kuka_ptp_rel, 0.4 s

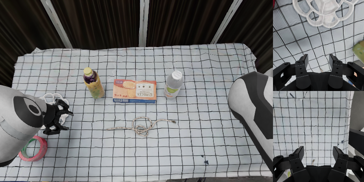R joints -20 -18 6 -145 2 127 27, 412 -354 250, 0 0 -100, -100 -4 0, 63. L joints 19 -1 -10 -155 -41 148 -75, 394 274 98, 7 -35 -94, 96 -22 15, 47. Camera 194 -22 877, 40 3 -92, 4 -100 -1

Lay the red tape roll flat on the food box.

R: GRIP(63.0)
L: PTP_REL {A1 7.37, A2 -1.68, A3 2.58, A4 -3.77, A5 24.32, A6 6.10, A7 -2.78}
L: GRIP(46.3)
